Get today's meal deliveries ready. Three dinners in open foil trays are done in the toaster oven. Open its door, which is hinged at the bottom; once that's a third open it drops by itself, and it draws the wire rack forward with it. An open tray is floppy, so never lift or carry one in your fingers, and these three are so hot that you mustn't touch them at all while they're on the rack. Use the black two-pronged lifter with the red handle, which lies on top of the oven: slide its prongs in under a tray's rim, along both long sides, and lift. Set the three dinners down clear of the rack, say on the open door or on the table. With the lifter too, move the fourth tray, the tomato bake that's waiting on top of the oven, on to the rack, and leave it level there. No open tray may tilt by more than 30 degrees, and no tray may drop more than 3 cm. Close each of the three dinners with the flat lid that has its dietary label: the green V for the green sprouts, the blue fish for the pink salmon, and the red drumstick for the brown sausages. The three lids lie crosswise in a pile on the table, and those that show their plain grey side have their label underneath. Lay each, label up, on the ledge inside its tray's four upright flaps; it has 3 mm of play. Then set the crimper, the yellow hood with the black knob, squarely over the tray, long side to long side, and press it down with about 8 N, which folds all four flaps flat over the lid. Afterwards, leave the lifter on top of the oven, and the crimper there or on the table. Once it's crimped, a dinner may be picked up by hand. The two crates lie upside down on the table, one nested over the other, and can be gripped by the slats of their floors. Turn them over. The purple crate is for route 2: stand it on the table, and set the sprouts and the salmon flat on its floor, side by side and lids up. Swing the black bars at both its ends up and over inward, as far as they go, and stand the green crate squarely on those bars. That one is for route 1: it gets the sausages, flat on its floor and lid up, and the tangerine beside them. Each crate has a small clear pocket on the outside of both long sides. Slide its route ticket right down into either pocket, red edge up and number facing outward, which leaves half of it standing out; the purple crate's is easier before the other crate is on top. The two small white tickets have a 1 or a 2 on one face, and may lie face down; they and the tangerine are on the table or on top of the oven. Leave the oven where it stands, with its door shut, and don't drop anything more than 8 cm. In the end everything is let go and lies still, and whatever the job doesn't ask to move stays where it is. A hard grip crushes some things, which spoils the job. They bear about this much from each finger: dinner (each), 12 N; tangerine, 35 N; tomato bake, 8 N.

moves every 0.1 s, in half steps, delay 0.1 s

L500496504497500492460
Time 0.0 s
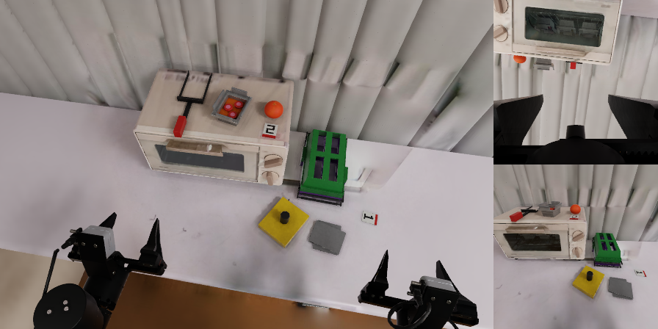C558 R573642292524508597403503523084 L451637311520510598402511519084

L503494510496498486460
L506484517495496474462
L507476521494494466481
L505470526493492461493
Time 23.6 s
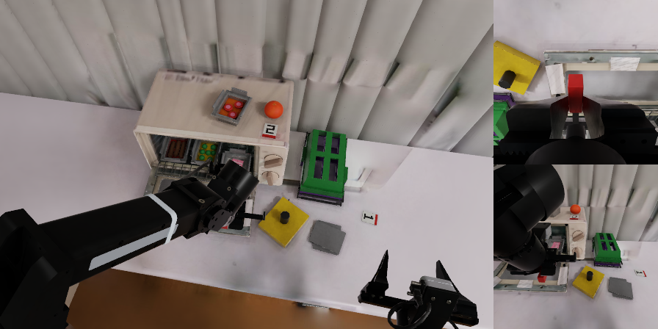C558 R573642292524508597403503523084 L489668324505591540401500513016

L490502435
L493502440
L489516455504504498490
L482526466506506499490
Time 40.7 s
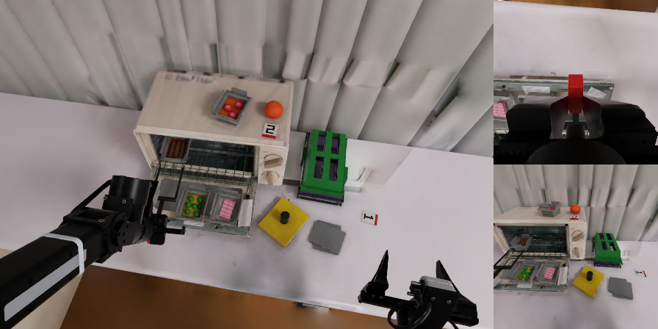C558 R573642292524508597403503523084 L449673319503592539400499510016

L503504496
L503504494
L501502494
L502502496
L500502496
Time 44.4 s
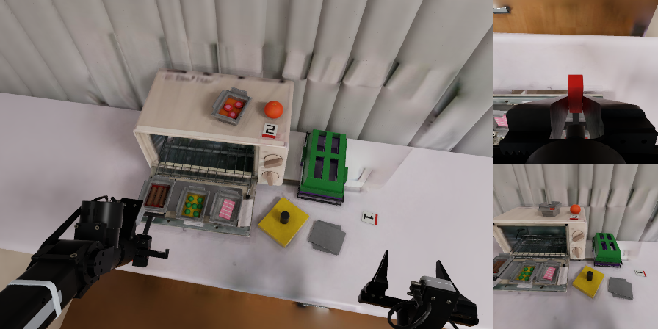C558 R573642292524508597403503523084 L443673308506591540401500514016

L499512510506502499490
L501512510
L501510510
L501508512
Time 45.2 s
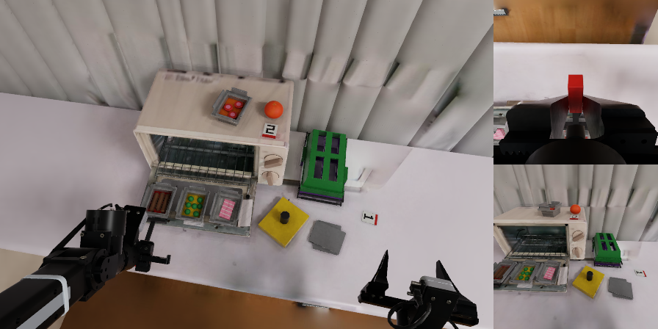C558 R573642292524508597403503523084 L443680308506591541401500515016

L503496510
L503496508
L501496508
L501496508
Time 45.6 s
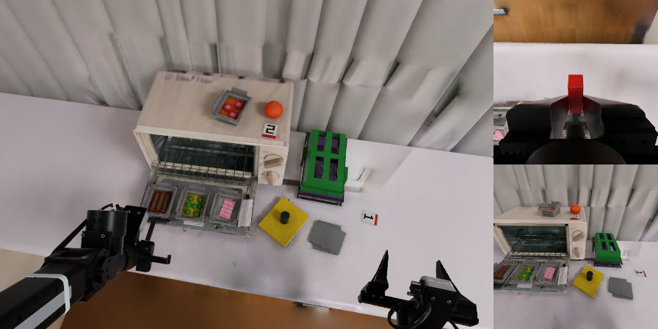C558 R573642292524508597403503523084 L443680308506591541401500515016

L501496506
L500496504
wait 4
L502506500
L504514500502500500490
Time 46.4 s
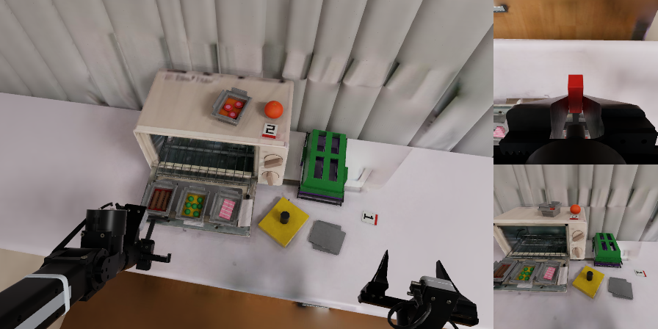C558 R573642292524508597403503523084 L443680309507590542401500515016

L502518500
L500520500
L498514500496498500490
L498512500492498501490
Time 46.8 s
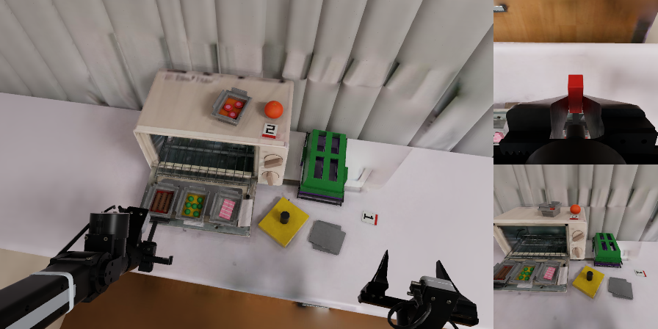C558 R573642292524508597403503523084 L443683309507590543401500516016

L496510484492500501490
L496510466492502501490
L494508452492502501490
L493508444494502501490
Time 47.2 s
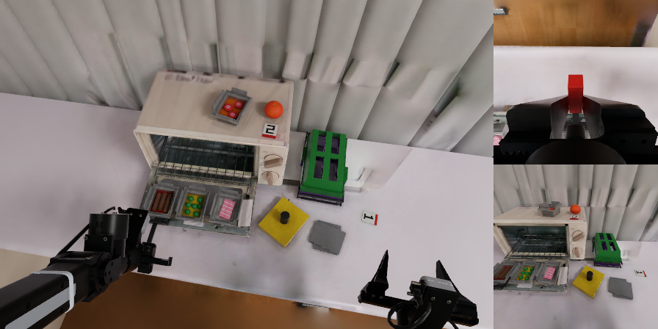C558 R573642292524508597403503523084 L443683307507591541401500516016

L493508442494500501490
L495508442494500501490
L496506448494500501490
L495506454494502501490
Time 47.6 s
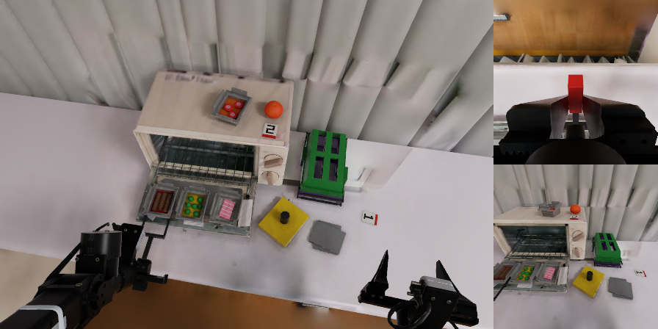C558 R573642292524508597403503523084 L442683299507591541401500516016

L495506458494502501490
L495506460
L497508462
L498508464
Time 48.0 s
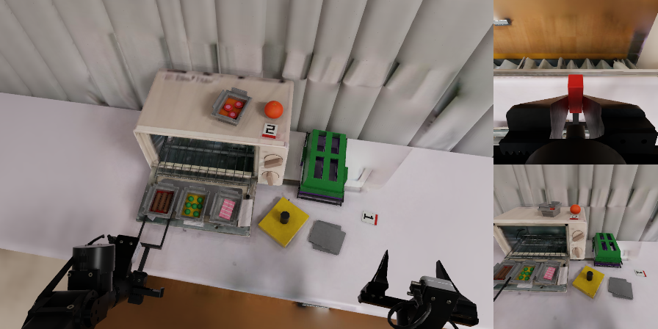C558 R573642292524508597403503523084 L441683293507591541401500516016

L498506466
L498506468
L498506468
L499506476
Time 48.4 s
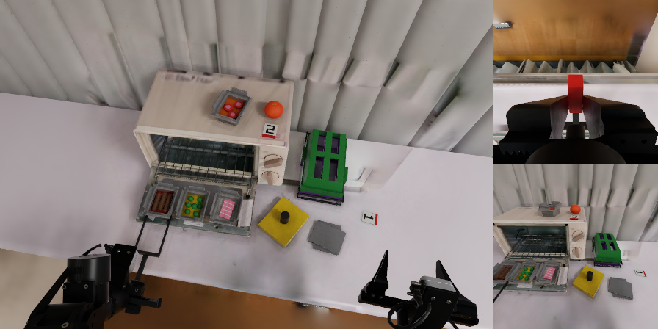C558 R573642292524508597403503523084 L440683289507591541401500516016

L500506484
L501506490
L499504492
L501504492
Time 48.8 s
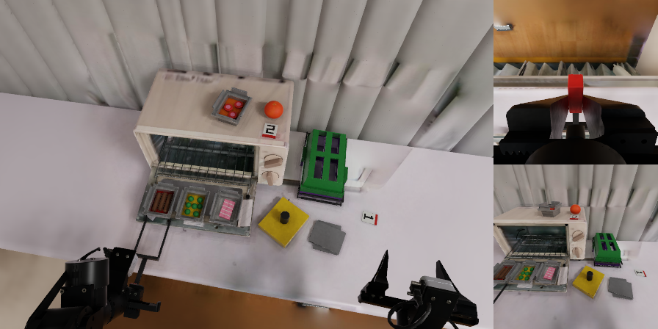C558 R573642292524508597403503523084 L440684287507591540401500516016

L501504492
L501504494
L500502496
hold
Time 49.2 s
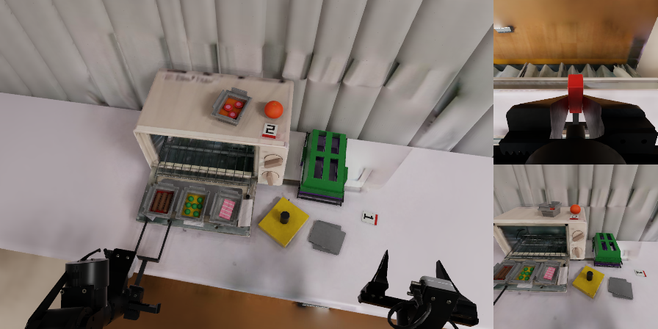C558 R573642292524508597403503523084 L440684286507592539401500517016

hold
hold
hold
L499490494
L499478488
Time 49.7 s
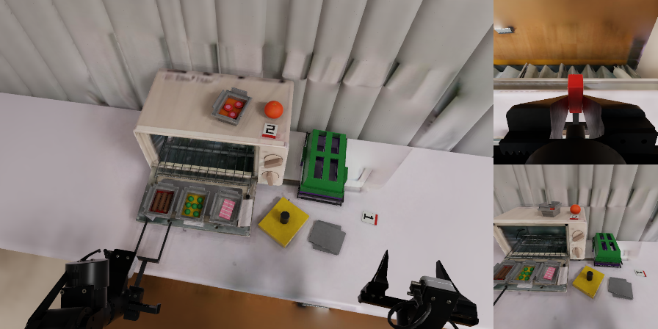C558 R573642292524508597403503523084 L440684286507592539401500516016

L498458484
L499442478
L511428493
L523422505494504499490
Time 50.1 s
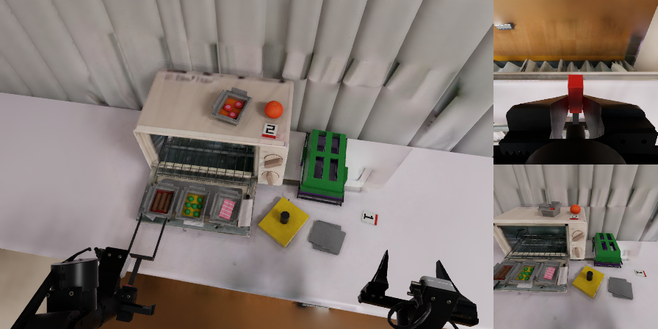C558 R573642292524508597403503523084 L440674285507591541401500517016

L540424533496506498490
L554432548496508500490
L559434557498510500490
L558432564500508502490
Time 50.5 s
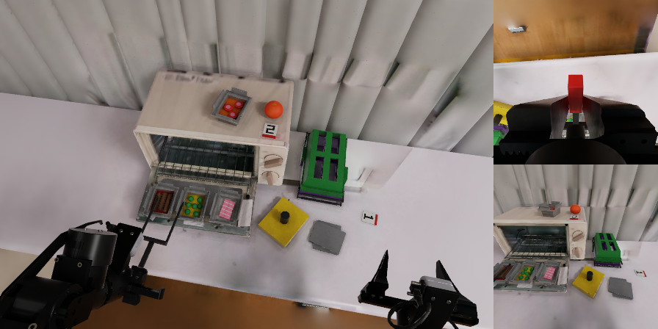C558 R573642292524508597403503523084 L449660291511592537403501526016

L560432565500508502490
L560434561498508502490
L556438566498508502490
L553444572498508502490
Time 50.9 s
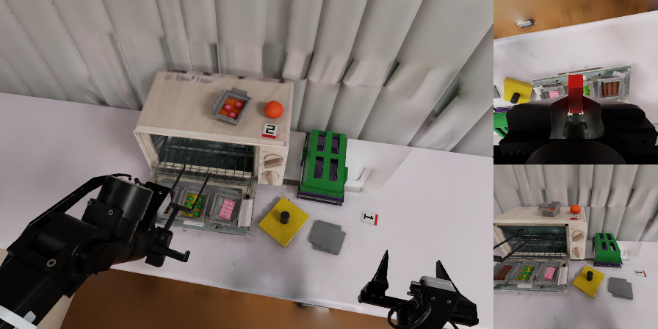C558 R573642292524508597403503523084 L462646304514592536406501534016

L536462568498506502490
L523480556
L513490545498502502490
L510492537
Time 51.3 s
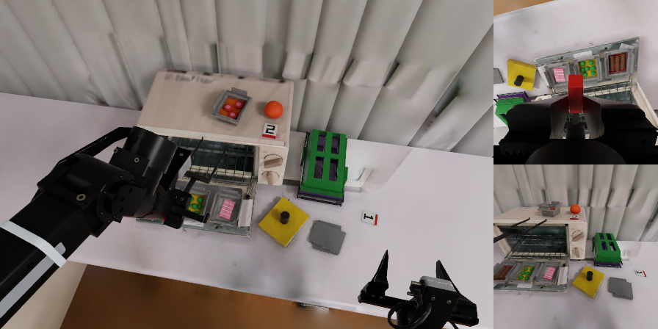C558 R573642292524508597403503523084 L469638318515593534407501537016

L507496527
L505498524
L505500522498502502490
L502502520
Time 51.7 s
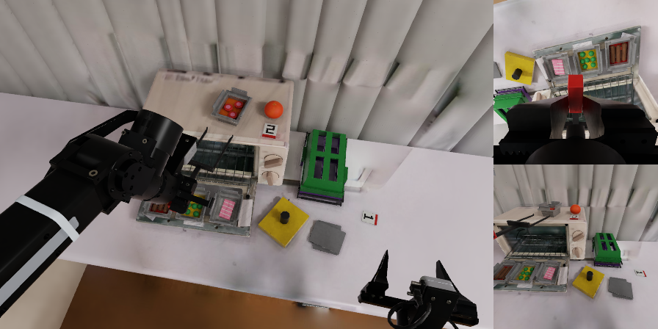C558 R573642292524508597403503523084 L470638322515593534407501538016

L502502516
L502502516
L502502516
L502502514
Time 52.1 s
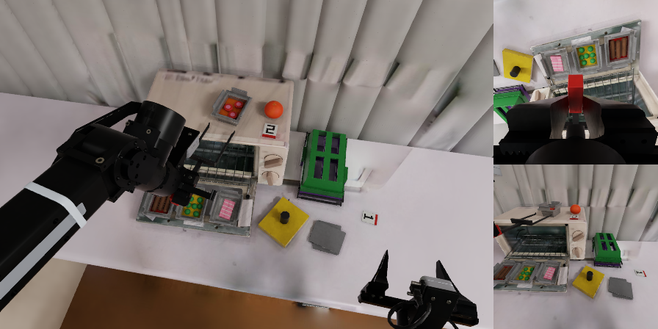C558 R573642292524508597403503523084 L471637325514593533408501538016

L501502510
L501502506
L498502504
hold
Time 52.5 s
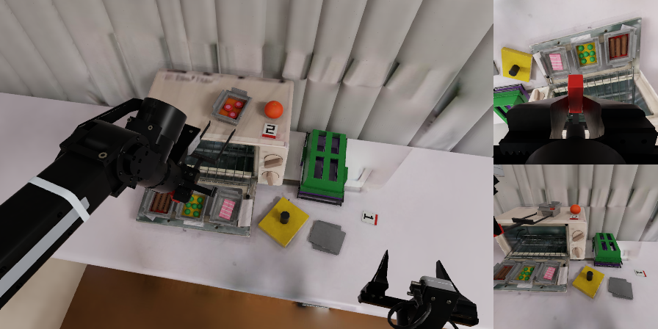C558 R573642292524508597403503523084 L471638326514593533408501538016

hold
hold
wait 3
L506502517
L512504533
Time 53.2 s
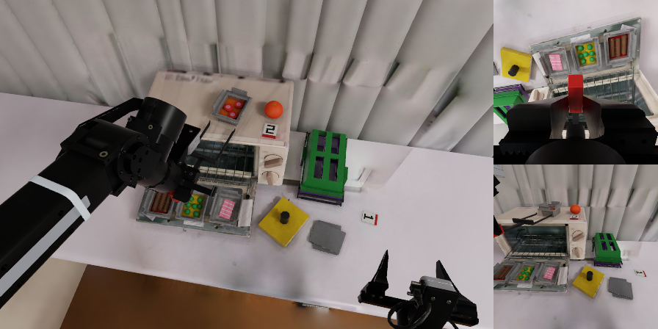C558 R573642292524508597403503523084 L471638327514593533408501538016

L517506544
L520504548
L522504550
L522504550
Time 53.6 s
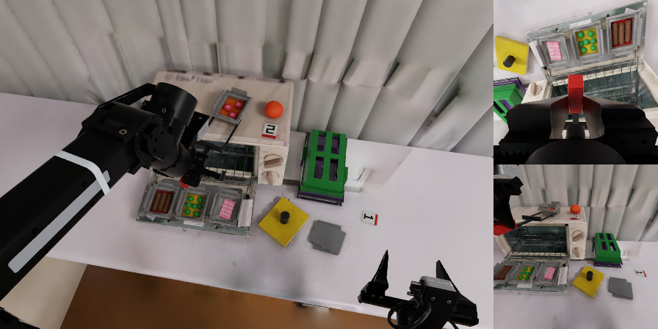C558 R573642292524508597403503523084 L475639336514593533408500538016

L520506550
L520506548
L517506544
L517506540
